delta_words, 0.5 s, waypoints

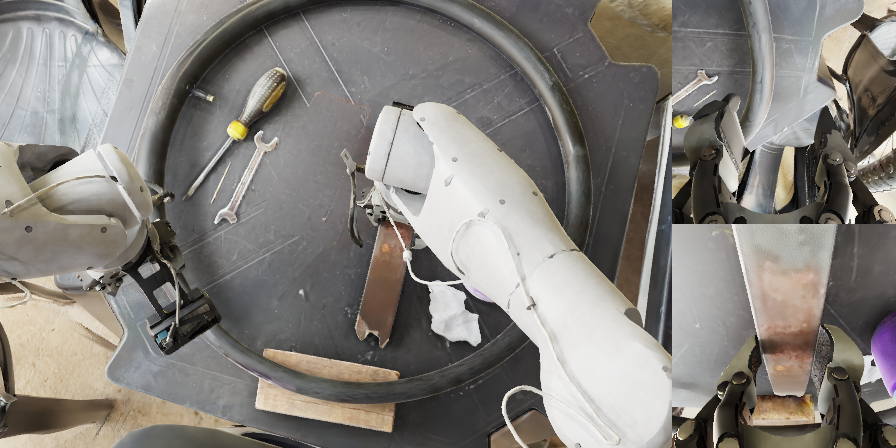R 80 1037 224, -3 100 -7, 97 1 -24, 46. L -223 922 145, -3 100 -6, -82 -6 -57, 59. Camera 1073, 0 98 21, 100 0 0

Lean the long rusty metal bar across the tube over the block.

R right 2 up 20 away 4 tipaway 1 close 46 L left 2 up 3 away 2 tipleft 1 open 1
